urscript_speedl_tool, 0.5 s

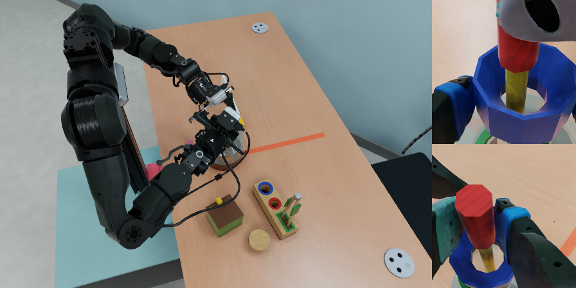R 46 653 539, 48 23 85, 79 31 -53, 16. L 35 706 559, 61 55 -57, -75 17 -64, 50. Camera 922, 0 82 57, 100 0 0

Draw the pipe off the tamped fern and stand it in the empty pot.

speedl(in_tool([0.000, -0.001, 0.001, 0.00, 0.00, 0.00]), a=5) # right
rq_move(255) # right
speedl(in_tool([0.002, -0.001, -0.001, 0.00, 0.00, 0.00]), a=5) # left
rq_move(231) # left
